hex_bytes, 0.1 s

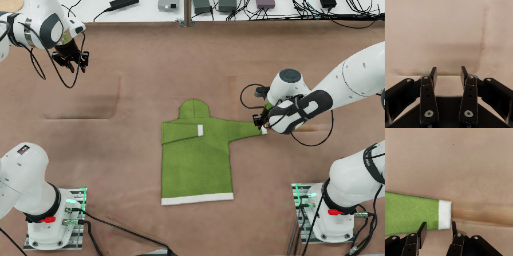R 325 1086 558, -1 100 0, 100 1 7, 43. L -455 918 729, -1 100 -2, 100 1 1, 42. Camera 1125, 1 89 45, 100 -1 0

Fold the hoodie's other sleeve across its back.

80080080080080080083D8008008007FF8027F585E
